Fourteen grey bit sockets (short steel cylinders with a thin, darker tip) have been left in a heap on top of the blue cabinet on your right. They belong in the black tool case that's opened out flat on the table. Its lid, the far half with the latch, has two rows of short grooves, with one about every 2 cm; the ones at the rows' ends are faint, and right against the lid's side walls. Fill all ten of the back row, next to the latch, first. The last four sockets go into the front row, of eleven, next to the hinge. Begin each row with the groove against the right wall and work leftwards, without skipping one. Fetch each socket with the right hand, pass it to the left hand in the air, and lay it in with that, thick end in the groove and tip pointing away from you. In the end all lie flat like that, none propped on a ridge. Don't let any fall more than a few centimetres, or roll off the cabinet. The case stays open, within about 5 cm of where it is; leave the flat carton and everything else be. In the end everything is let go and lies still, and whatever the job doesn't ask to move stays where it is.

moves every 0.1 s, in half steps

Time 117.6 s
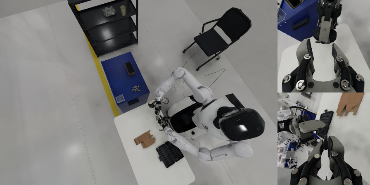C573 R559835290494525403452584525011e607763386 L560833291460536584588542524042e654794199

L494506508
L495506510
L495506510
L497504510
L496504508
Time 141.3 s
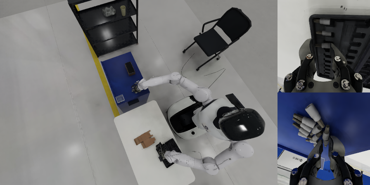C573 R494843362462592500568528432012e596772373 L570875191476597499584521550032e660787181

R502504499499500498493 L501504502500500500506
hold
hold
hold
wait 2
R502490499 L500488500
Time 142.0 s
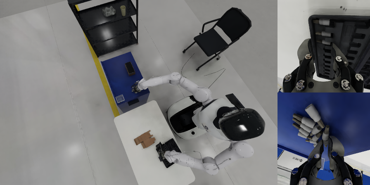C573 R495844362463593500568528432010e595771373 L570876191476597499584521550038e660787181

R502478499 L500476500
R498456501 L497454499
R494436502 L497440499
R494452500 L496458499
R494478500 L496482499
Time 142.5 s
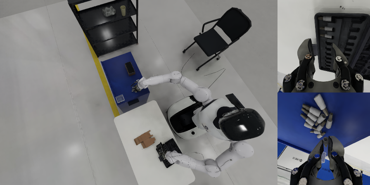C573 R495836362463593500568527432010e596769374 L570867191476597499584521550038e661785178

R496494501 L499496498
R496494501
R496494501
R498496501
R499496503
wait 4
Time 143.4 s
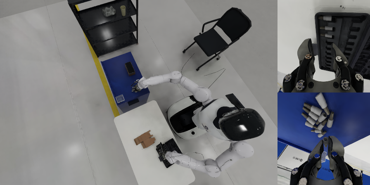C573 R495835362463593500568528432010e596768375 L570867191476597499584521550038e661785178

R515496482507494508490 L498490520504496499506
R531492466513490514490 L497482541508492497506
R541498461520482516490 L492476558511488496500
R540502463523478518490 L494476557515484495500
R537504466525476519490 L495478554519482494500
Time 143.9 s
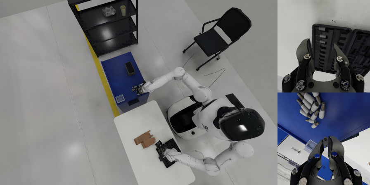C573 R500832355448585508569547445010e603762383 L569862201480598506579513560042e659785181

R537506466526478521490 L497478552518482492500
R537508466524478519490 L497480554518482492500
R537510466523476518490 L495478553518480492500
R535510471525476517490 L495480553520478491500
R536512469525476517490 L495480553520478489500
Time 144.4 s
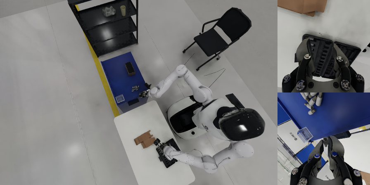C573 R507833347431571513566569472010e606756386 L568856214485597519567496574042e655785185

R536514469523476518490 L497480552520478489500
R536516469523476518490 L496480550520478491500e486490509
R535516471523476518490 L498480549520478491500e489488506
R535516471522476516490 L496480544518480492500
R535518471524476515490 L495480546518480490500
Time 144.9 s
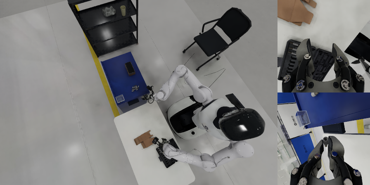C573 R514834339417555509555583501010e607756387 L568850226488593534551476583042e652784188

R534518469524476515490 L495480548520478489500
R536518469522476516491 L498480549520478491500
R534516469522476516491 L499482547520480491500e496496501
R536516469522474514491 L498482549520480491500e494492502
R536514469522474514491 L495482542518480490500
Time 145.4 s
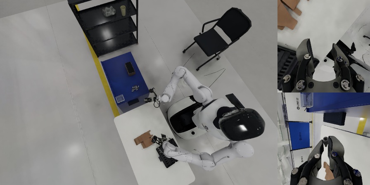C573 R521836331408540499538588530010e607760386 L567845238488587548532458585042e651784190

R535512471522474514491 L497480546520478489500
R534512469519474513491 L496480550520478491500
R534508469519474513491 L496482550520480491500
R535508467522472514491 L497480552520480491500
R535506465520472514491 L497480552520478491500e501506504
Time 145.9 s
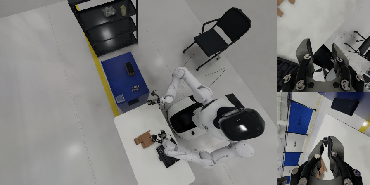C573 R529836322406528481515584553010e608761386 L566839250485578560511441580042e651787193

R535504467519472513491 L497482552520478491500e503508503
R533502468519472513491 L497484547518480490500
R535502465517470513491 L497482552520480491500
R536502464515470514491 L494482557520480491500
R535502465517470513491 L494484557520480491500
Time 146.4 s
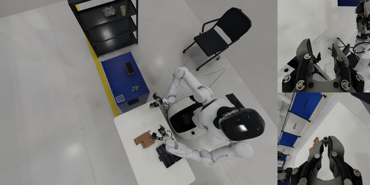C573 R538835312411520460488575565010e609762387 L564834263479569569492428569042e653790196

R535502465517470513491 L495484559520480491500
R536500462516468516491 L496486556520480491500
R538504462513468514491 L494488557520480491500
R538506462511468515491 L492490558518482492500
R540506461509470514491 L493496555516484492500
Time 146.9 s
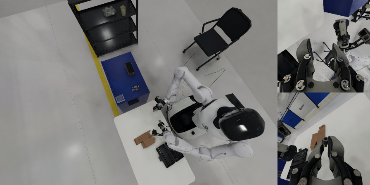C573 R546835302422515439461564566010e609762387 L562831275472560575477420555042e654796202

R535508465508476510491 L493500549513486494500
R528508471505480509491 L496504537511490494500
R514506487504490505491 L497502522507494496500
R511506490503494501491 L496510514
R514504485501494502491 L494512515
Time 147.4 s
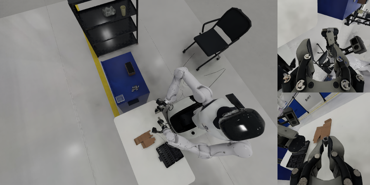C573 R553836295431513429447558562010e609764387 L561830283468555577470417547042e655798208

R515502482501494504491 L497512516
R510502486501496504491 L498512513
R509502489501496502491 L498512511
R511502488501496502491 L498512511
R511502488501496502491 L498510511
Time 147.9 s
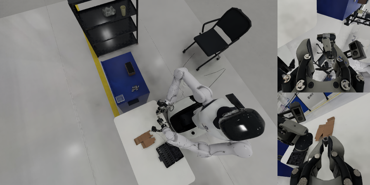C573 R556836292434512426443556560010e609765386 L560832286468555578470417546042e654798210

R509502489501496502491 L498510511
R506502494 L498508507
Re508506504 L499506503
L498504501
hold
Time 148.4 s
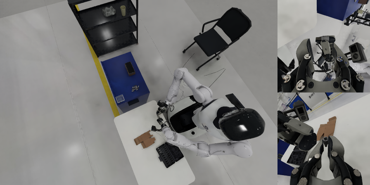C573 R557836291435512425442556559010e610766386 L560833287468555578470417546042e653798211

hold
hold
hold
hold
hold
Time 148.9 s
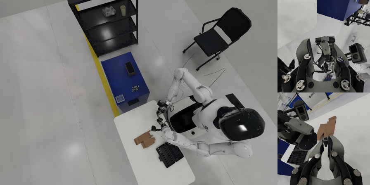C573 R557836291435512425442556559010e610767386 L560833287468555577470417546042e653798212

hold
L499508509
L499514517502500499500
L500516519
L501514515
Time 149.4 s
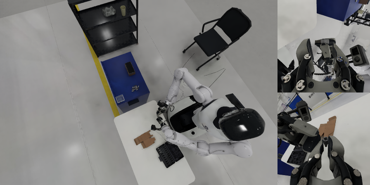C573 R557836291435512425442556559010e610767386 L559835290468554578470417546042e653797214

L501510510
L501510508
L499510509
L499510509
L499506509
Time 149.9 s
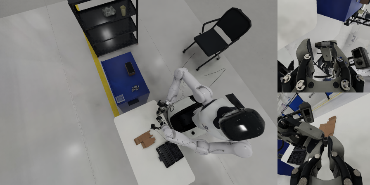C573 R557836291435512425442556559010e610767386 L559837292468554578469417546042e652797216

L498506507
L498504505501500502479e496494493
L499502503500500500479e496494489
L501502496500500500485
L501498497500500500490
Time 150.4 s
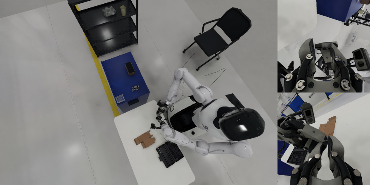C573 R557836291435512425442556559010e610767386 L558838293468554578470416546032e651796215

L499500498500500500490
L500500500500500500490
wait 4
R500500500500500500514
R500500500500500500510
R500500500500500500508
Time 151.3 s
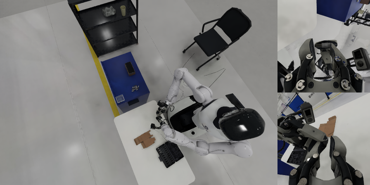C573 R557837291435512425442556559019e610766387 L558838293468554578470416546032e651796215

hold
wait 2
R508496512
R521494525
R514494542506500500500 L507490478
R502496550512500498500 L515480457498502501490
